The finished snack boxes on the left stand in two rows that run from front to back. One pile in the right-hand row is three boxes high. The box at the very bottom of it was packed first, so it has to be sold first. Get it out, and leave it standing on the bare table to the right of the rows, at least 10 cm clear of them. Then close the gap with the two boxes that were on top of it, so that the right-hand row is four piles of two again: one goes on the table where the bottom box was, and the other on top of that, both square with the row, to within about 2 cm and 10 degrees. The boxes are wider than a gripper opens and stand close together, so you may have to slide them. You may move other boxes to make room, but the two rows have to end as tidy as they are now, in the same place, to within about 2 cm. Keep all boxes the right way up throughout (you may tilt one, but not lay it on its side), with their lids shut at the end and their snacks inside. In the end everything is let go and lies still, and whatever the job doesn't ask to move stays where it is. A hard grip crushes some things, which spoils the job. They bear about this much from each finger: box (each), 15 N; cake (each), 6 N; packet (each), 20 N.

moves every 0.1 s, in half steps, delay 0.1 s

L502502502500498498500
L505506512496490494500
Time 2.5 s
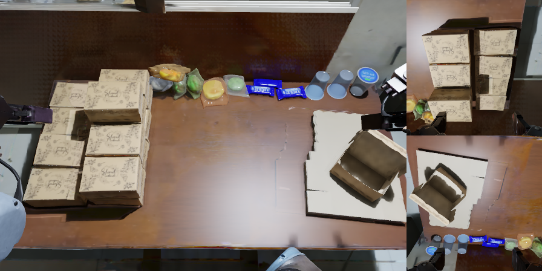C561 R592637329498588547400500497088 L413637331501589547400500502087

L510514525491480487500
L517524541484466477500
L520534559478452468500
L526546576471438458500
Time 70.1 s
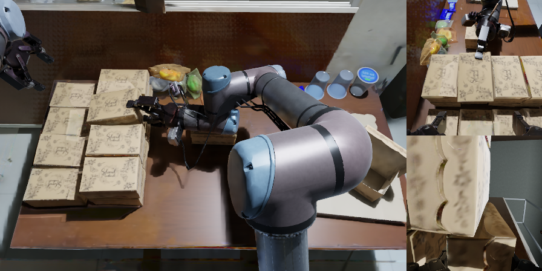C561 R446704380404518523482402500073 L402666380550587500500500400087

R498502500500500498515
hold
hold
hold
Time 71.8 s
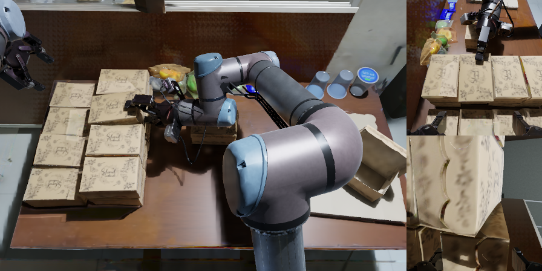C561 R447707380410538522461408500087 L402666380550587500500500400087

R546508499499498490500
R550504500
R548502501
R546476499
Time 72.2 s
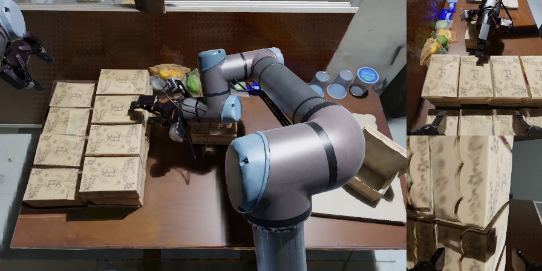C561 R452708380411540522459409500087 L402666380550587500500500400087

R542448501500500502500
R550422500501500510500
R558404500501500518500
R568396499500500524500
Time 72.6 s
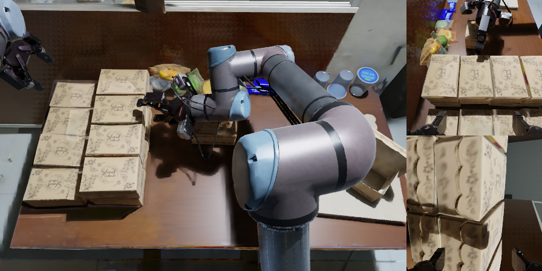C561 R457701380410539522460408500087 L402666380550587500500500400087

R574392501500500530500
R578390500500500532500
R580388500500500532500
R562414499500500524500
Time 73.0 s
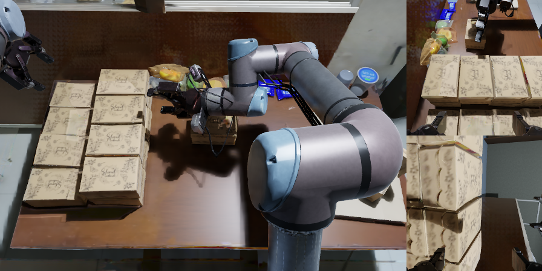C561 R466688380406527522472404500087 L402666380550587500500500400087

R544442499499500516500
R526468498499500510500
R514484499
R508492499
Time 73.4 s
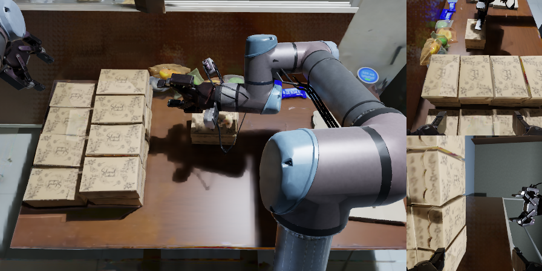C561 R471681380405520522479402500087 L402666380550587500500500400087

R504496500
hold
hold
R498504500
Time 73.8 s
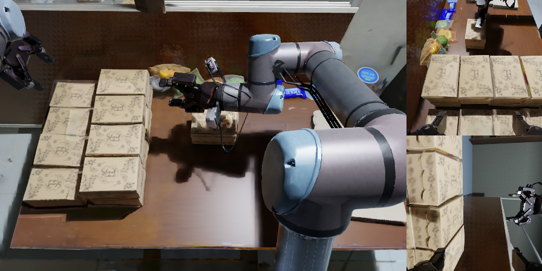C561 R472680380404520522480402500087 L402666380550587500500500400087

R498504500
R498504500
R498504500
hold
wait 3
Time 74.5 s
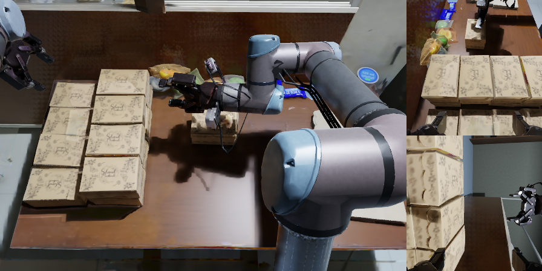C561 R472681380405520522479402500087 L402666380550587500500500400087

hold
hold
hold
hold
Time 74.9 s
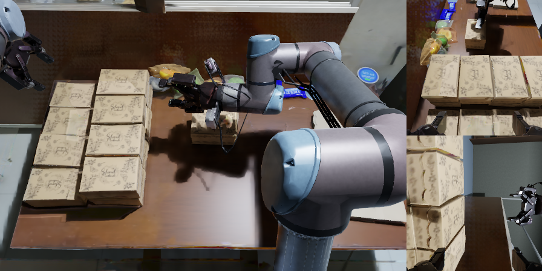C561 R472681380405520522479402500087 L402666380550587500500500400087

hold
hold
hold
hold
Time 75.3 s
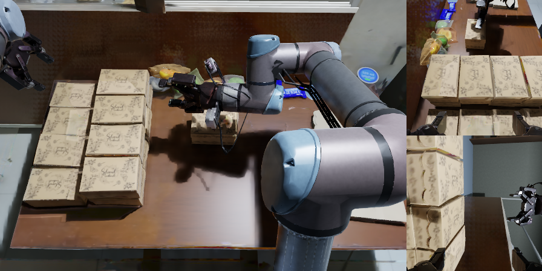C561 R472681380404520522480402500087 L402666380550587500500500400087

hold
hold
hold
hold
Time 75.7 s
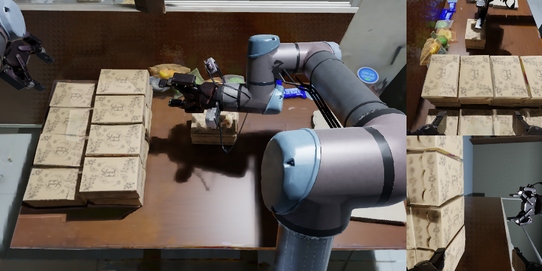C561 R472681380404520522480402500087 L402666380550587500500500400087

done
